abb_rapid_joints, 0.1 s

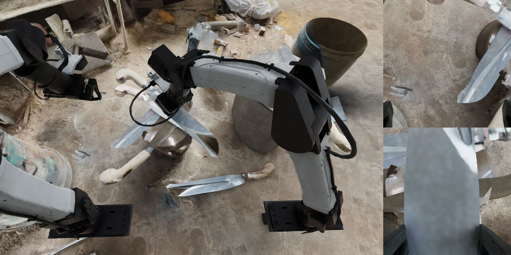R joints 48 131 110 -49 1 5, 353 91 305, 24 24 -94, 69 -73 -1, 59. L joints 16 95 71 -49 11 22, 358 368 359, 33 -11 -94, -15 -99 6, 97. Camera -23 45 820, 49 -4 -87, -3 -100 3
T_ROB_R: MoveAbsJ [48.4,131.2,109.7,-48.6,1.5,4.7], vmax, fine, tool0;
T_ROB_R: g_MoveTo 58.9;
T_ROB_L: MoveAbsJ [15.8,95.1,71.4,-49.0,11.0,22.3], vmax, fine, tool0;
T_ROB_L: g_MoveTo 97.0;

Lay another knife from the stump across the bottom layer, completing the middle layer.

T_ROB_R: MoveAbsJ [50.6,140.5,116.1,-47.2,2.3,1.8], vmax, fine, tool0;
T_ROB_R: g_MoveTo 18.1;
T_ROB_L: g_MoveTo 98.2;
